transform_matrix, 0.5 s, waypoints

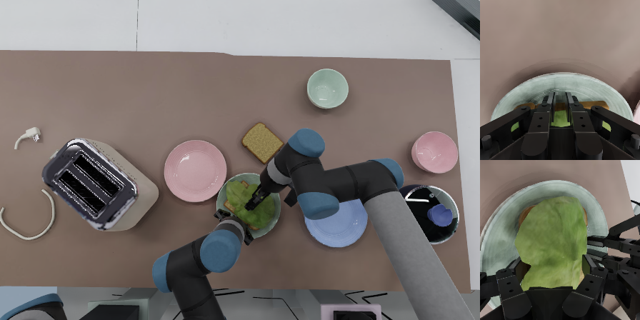R 446 -48 55, -44 36 -82, -64 52 57, 68. L 377 6 44, 13 -11 -99, 63 78 0, 14. Camera 441 5 875, 15 -1 -99, 2 -100 1
right matrix: -0.633 -0.636 -0.442 0.446 -0.775 0.521 0.358 -0.048 0.002 0.569 -0.823 0.055; gripper: 0.068
left matrix: -0.764 0.632 0.133 0.377 0.622 0.775 -0.109 0.006 -0.172 0.000 -0.985 0.044; gripper: 0.014

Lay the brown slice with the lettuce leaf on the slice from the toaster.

right matrix: -0.632 -0.636 -0.442 0.444 -0.775 0.521 0.358 -0.047 0.002 0.568 -0.823 0.067
left matrix: -0.763 0.632 0.136 0.378 0.622 0.775 -0.111 0.005 -0.175 0.000 -0.985 0.057
